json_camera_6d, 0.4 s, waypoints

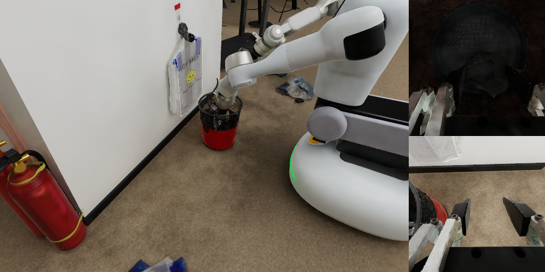R 189 -369 1452, -51 43 75, 50 -56 66, 48. L 90 -36 1435, -5 67 74, 71 -50 49, 58. Camera 983, 0 -76 -65
{"right": {"position": [0.189, -0.369, 1.452], "rotation": [-0.699, -0.712, -0.069, 0.503, -0.558, 0.660], "gripper": 0.048}, "left": {"position": [0.090, -0.036, 1.435], "rotation": [-0.701, -0.553, 0.451, 0.711, -0.500, 0.494], "gripper": 0.058}}

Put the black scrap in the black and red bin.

{"right": {"position": [0.189, -0.370, 1.452], "rotation": [-0.698, -0.713, -0.068, 0.504, -0.557, 0.660], "gripper": 0.050}, "left": {"position": [0.085, -0.012, 1.449], "rotation": [-0.707, -0.543, 0.454, 0.706, -0.495, 0.507], "gripper": 0.017}}
